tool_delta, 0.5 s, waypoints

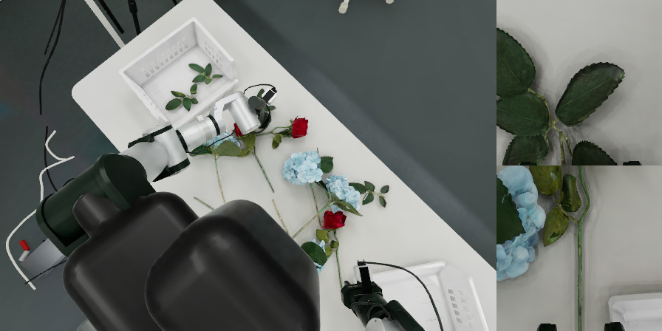R 332 917 -212, -3 95 30, 99 -1 13, 27. L 44 1011 384, 27 91 30, 76 -1 -65, 48. Camera 1056, 0 98 18, 100 0 0

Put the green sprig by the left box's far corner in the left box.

R500500500500500500499 L500500524500500499499
